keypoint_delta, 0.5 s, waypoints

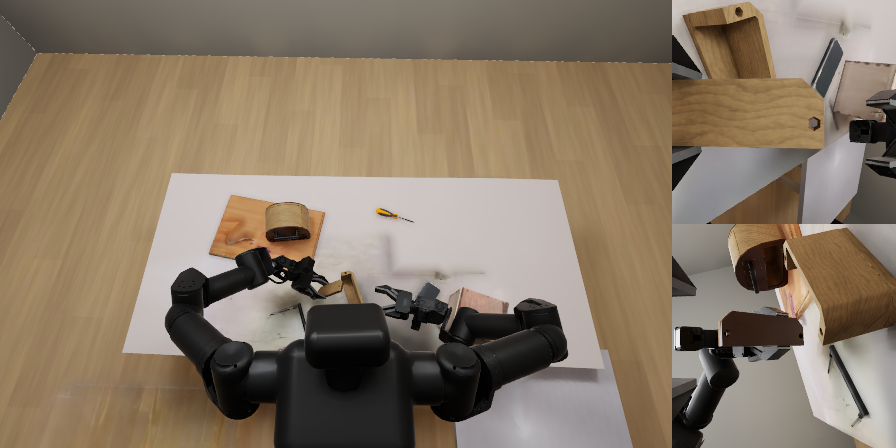R 111 1170 236, -94 19 27, -32 -25 -91, 61. L -69 1260 282, 76 56 -32, -23 -22 -95, 48. Camera 1375, -2 92 40, 100 2 0

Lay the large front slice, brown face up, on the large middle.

R469497497510496519497484517 L545520483539389506541390475
